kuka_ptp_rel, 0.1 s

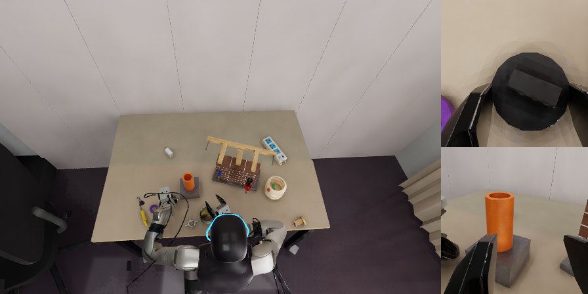R joints -54 -38 82 -35 47 -2 -61, 261 61 166, 81 59 0, 59 -81 0, 53. L joints -19 55 -6 -5 -91 47 47, 307 289 27, 61 21 -77, 34 -94 2, 56. Camera -128 33 1189, 56 0 -83, 4 -100 3

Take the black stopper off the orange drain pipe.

R: GRIP(54.3)
L: PTP_REL {A1 0.24, A2 -0.36, A3 -0.06, A4 0.31, A5 0.82, A6 -0.14, A7 -0.65}
L: GRIP(14.8)
